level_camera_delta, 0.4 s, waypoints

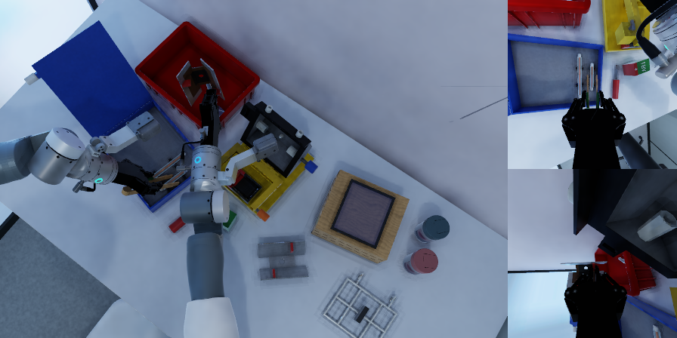R -88 889 434, 0 18 98, 17 97 -18, 5. L -220 960 263, 41 91 8, 64 -22 -74, 30. Camera 1030, 0 96 29, 100 0 0

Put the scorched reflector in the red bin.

R502497501500500498495 L500500501500500500498
